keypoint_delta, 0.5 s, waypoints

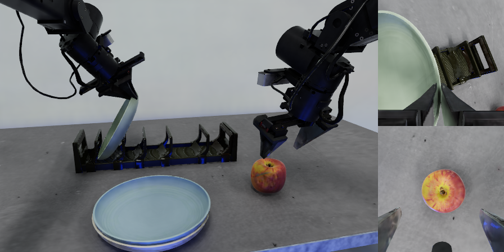R 179 209 535, -22 91 34, 85 1 53, 90. L -132 138 691, 49 70 52, 87 -46 -20, 4. Camera 314, 0 29 96, 100 0 0

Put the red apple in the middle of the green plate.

R495522512504500503496500497 L524424481492505501500500500
